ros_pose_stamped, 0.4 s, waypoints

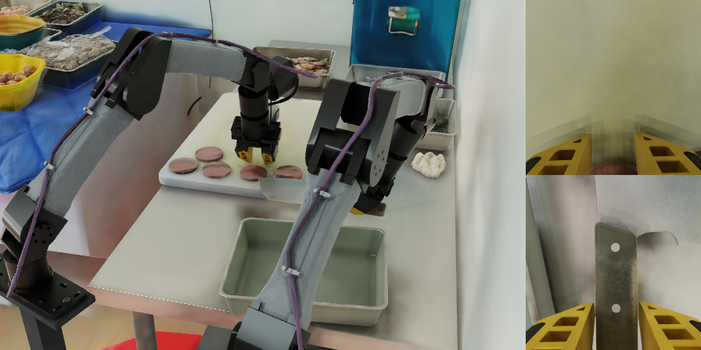R 444 -128 64, -12 39 -91, 96 28 -1, 28. L 518 140 37, 26 11 -96, 38 -93 -1, 27. Camera -421 -526 687, 70 49 -52, 57 -82 0
right_pose: {position: {x: 0.4441, y: -0.1283, z: 0.0635}, orientation: {x: -0.588, y: -0.781, z: -0.123, w: 0.172}}
right_gripper: {position: 0.0280}
left_pose: {position: {x: 0.5184, y: 0.1403, z: 0.0370}, orientation: {x: -0.971, y: -0.190, z: -0.139, w: 0.031}}
left_gripper: {position: 0.0268}

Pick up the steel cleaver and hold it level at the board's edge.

right_pose: {position: {x: 0.4288, y: -0.1057, z: 0.0558}, orientation: {x: -0.557, y: -0.796, z: -0.123, w: 0.202}}
right_gripper: {position: 0.0000}
left_gripper: {position: 0.0246}
